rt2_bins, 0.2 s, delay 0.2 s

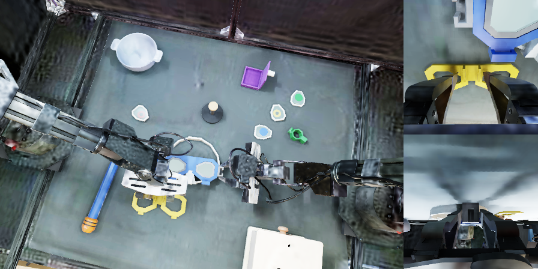R -1 -54 21, -7 81 -58, -100 -9 0, 26. L -100 103 17, -24 -2 -97, 8 -100 0, 36. Camera -101 -10 727, 26 5 -96, 21 -98 1

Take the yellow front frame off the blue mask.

0 128 128 128 128 128 128 255 136 129 149 129 123 124 100
